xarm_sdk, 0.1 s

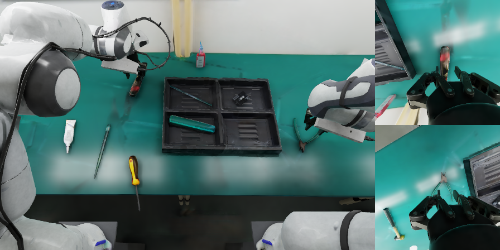R 385 -486 95, 0 0 -100, 41 91 0, 44. L 660 221 64, 0 0 -100, 23 97 0, 53. Camera 2 -6 847, 47 -1 -88, 0 -100 1
right.set_servo_cartesian([385.3, -485.7, 94.8, 179.9, 0.3, 155.8])
right.set_gripper_position(425)
left.set_servo_cartesian([660.1, 220.6, 63.6, -179.8, 0.0, 167.0])
left.set_gripper_position(513)

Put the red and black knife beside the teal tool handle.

right.set_servo_cartesian([387.3, -486.6, 93.0, 180.1, 0.1, 155.9])
right.set_gripper_position(428)
left.set_servo_cartesian([658.6, 220.6, 61.5, -179.8, 0.0, 166.9])
left.set_gripper_position(516)
